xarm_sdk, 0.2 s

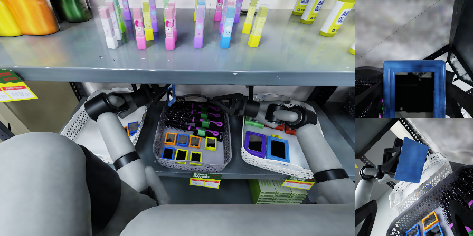R 522 -68 162, 29 95 6, 72 -18 -67, 86. L 579 98 184, 58 -81 5, -47 -29 83, 73. Base. Camera 64 62 547, 70 0 -72, 0 -100 0
right.set_servo_cartesian([522.0, -67.9, 161.5, -85.3, -47.6, -20.5])
right.set_gripper_position(813)
left.set_servo_cartesian([578.5, 97.9, 184.4, 86.6, -33.3, 37.2])
left.set_gripper_position(686)
base.move(0.0, 0.0, 0.0)

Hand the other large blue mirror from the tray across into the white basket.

right.set_servo_cartesian([511.6, -41.1, 169.3, -75.7, -40.0, -30.0])
right.set_gripper_position(827)
left.set_servo_cartesian([552.3, 69.3, 193.9, 77.4, -33.1, 35.0])
left.set_gripper_position(519)
